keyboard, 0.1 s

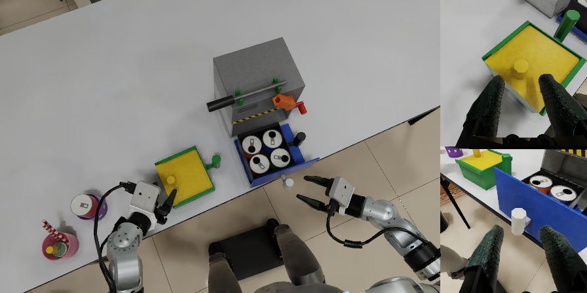R 205 779 133, -84 38 39, 43 0 90, 39. L -136 767 125, 28 63 72, 93 0 -36, 37. Camera 869, 0 96 29, 100 0 0

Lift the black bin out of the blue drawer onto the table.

R> d5 r8 w12 k2 l3 L> x1
